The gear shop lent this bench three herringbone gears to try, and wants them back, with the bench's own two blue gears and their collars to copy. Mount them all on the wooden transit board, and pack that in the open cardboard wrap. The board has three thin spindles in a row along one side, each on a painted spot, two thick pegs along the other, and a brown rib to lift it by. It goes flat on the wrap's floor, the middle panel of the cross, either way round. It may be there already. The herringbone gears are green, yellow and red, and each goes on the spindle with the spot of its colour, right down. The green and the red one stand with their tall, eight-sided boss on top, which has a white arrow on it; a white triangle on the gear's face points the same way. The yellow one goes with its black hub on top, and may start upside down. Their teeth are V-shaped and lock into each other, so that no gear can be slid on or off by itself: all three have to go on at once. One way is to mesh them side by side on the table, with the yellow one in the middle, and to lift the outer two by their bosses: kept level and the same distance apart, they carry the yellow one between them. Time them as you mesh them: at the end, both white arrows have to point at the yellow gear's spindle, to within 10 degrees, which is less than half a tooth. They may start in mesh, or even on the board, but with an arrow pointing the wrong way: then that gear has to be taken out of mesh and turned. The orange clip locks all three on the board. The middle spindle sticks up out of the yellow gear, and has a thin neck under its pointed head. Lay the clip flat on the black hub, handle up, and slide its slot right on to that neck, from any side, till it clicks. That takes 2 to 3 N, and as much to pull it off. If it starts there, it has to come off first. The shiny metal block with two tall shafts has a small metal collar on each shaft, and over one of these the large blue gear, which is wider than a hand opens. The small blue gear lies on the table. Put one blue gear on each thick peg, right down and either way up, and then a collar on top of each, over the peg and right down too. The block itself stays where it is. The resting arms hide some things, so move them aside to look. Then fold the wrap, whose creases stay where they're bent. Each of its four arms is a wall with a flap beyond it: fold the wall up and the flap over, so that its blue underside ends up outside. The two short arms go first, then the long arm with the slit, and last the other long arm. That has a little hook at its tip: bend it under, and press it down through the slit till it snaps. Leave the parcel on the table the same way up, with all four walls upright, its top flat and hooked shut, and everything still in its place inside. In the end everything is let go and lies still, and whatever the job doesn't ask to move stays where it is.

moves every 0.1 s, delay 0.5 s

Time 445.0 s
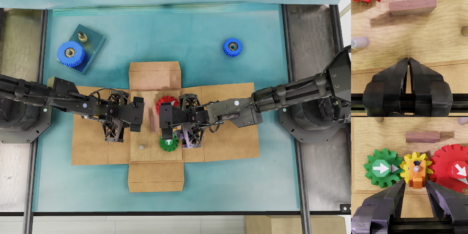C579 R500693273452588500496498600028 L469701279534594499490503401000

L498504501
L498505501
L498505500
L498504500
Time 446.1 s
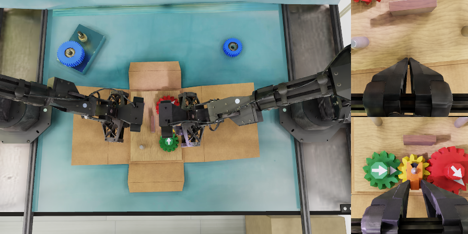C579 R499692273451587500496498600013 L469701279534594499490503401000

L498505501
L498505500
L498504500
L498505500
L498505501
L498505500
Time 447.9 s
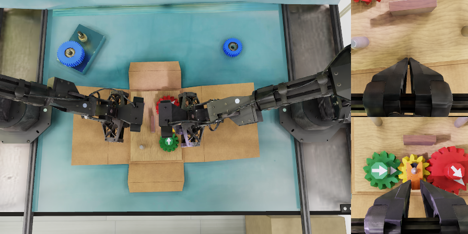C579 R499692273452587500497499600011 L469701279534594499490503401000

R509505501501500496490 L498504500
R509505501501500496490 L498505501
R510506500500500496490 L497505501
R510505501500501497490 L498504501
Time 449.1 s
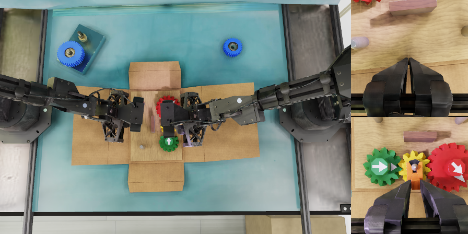C579 R501692273452588499496499600011 L470701279534594499490503401000

R508505501 L497505500
R507505500 L498504501
R507506501 L498505500
R507505501 L498504501
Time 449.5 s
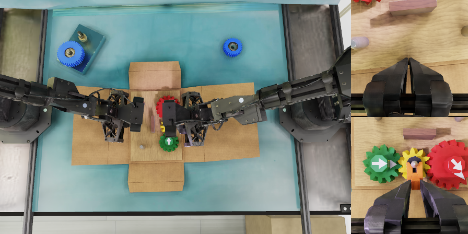C579 R502692274452588499496499600011 L470701279534594499490503401000

R506505500 L498504500
R506505500 L498504500
R504504500 L497505500
R504505500 L498504501
R503504500 L498504501
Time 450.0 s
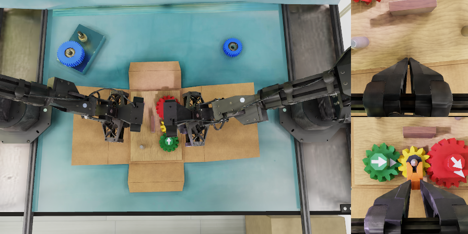C579 R502692274452588499497499600011 L470701279534594499490503401000

R503504500 L498505501
R502499500 L499503501
R502495500 L500501502
R501491500 L500497502
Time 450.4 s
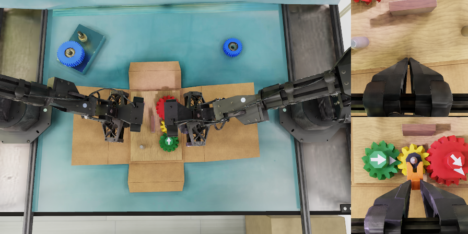C579 R503692274453588499497499600011 L470701279534594499490503401000

R499487499 L500493502
R499481494500502501490 L503485502
R498475488500505503490 L505478502
R501480475501510503490 L510473500501496498514
R504488464501514503490 L513471498502493498506
R501492469501508503490 L512476497502495497500
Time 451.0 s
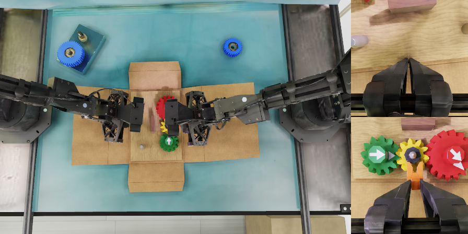C579 R505692274456590500498499600011 L469701279532595499490503401000

R503494469502509503490 L518480492503492496500
R504496469501514504490 L524482489503485495506
R503497472501510503490 L521486490503489495507
R503498467502509503490 L521489490504489495511
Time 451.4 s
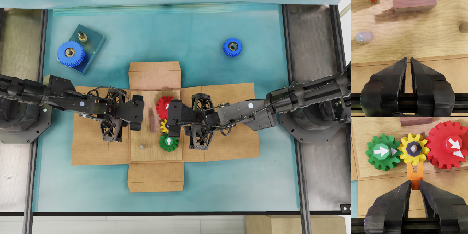C579 R508688273458590504508499600011 L468697280531595500492503400003

R505500467502514503490 L524488490504485495508
R503499471502510503490 L521488491504489496500
R505499466501507503490 L520488490504490495507
R506500465501509504490 L521488492504488494507
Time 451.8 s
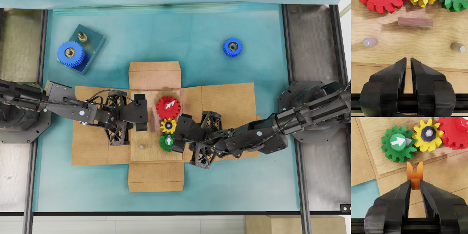C579 R512688261458590514528498596011 L473691278533594508508506400006

R507500463501509504490 L521488491503488494500
R509500458501504503490 L521487490503488494507
R509501458501502502490 L522487490504487493507
R509502460 L522487490504488493500
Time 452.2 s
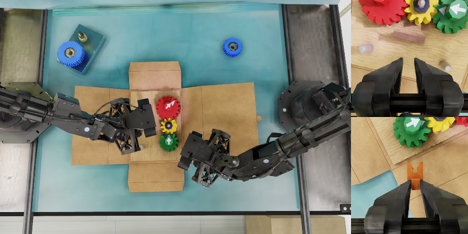C579 R515689253459589522542497591011 L478688275535592516522509403015

R506509468 L524485488504486491508
R502517479 L526483487504484490507
R498513487 L520486491503489492500
R496503491 L519487491503491492507
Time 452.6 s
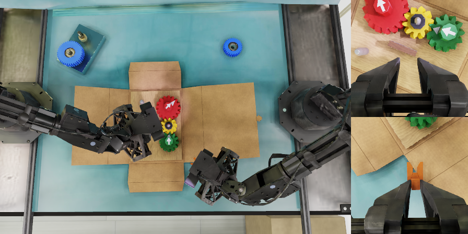C579 R520691242460587528553497584011 L484685273537589526540510409025

R495498493 L519487493503490491507
R496497493 L519487492503490492500
R496496494 L515488493502492493500
R495496493 L511493496502495495500
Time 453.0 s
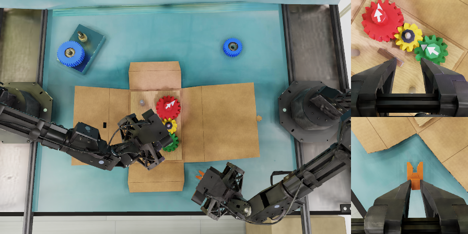C579 R524696233461587530554496584011 L490682269539585536557509418034

R496496493 L509496497501496495500
R497497494 L508499498501497496500
R498498496 L508500497501498496500
L508499498501498496500
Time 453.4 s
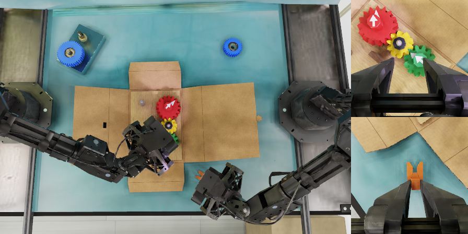C579 R524697233461587530554496584011 L495680266540581543566507426041

L508498497501498496500
L507496497501499497500
L506494498500499497500
L505492499500499497500
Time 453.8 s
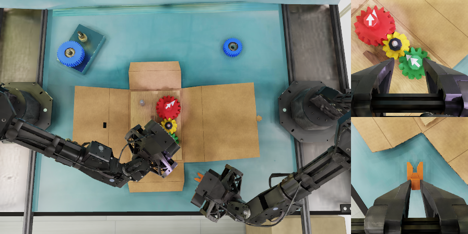C579 R523696232459587529553497585011 L496681266541579545570505429041

L505491499
L504492499
L505491500
L503493500
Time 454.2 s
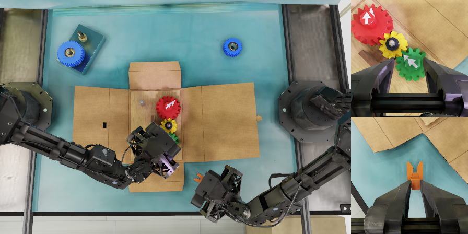C579 R522696231459586529553497585011 L497684265541578547571505430041

L502495499
L501496499
L501497500
L501497499
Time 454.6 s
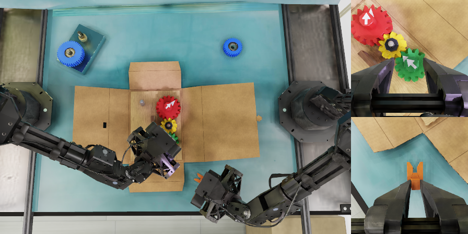C579 R522696231459586529553497585011 L497683265541578547571504430041

hold
L500498500
hold
hold
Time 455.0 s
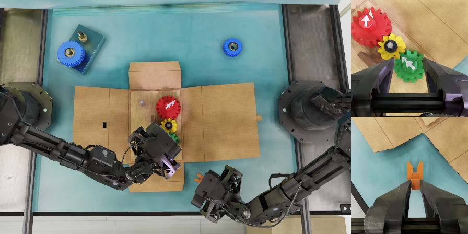C579 R522696231459586529553497585011 L498682265542577547572504430041

L500498500
hold
R500504501
R500508501
R499509500
R501507502
R501507503
R501508502
R501510503500501500490
R502510503
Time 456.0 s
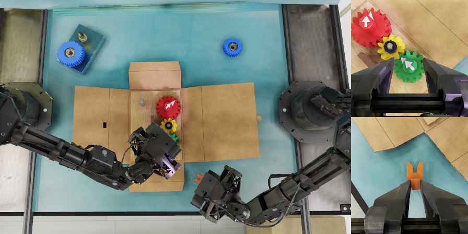C579 R522697231459586528553498585011 L498681265542577547572503430041

R503507504
R503504504
R503504504
R503503504
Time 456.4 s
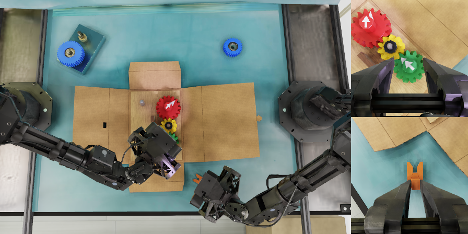C579 R522699230458586528553498585011 L498681265542577547572503431041

R503504504
R502503503
hold
hold
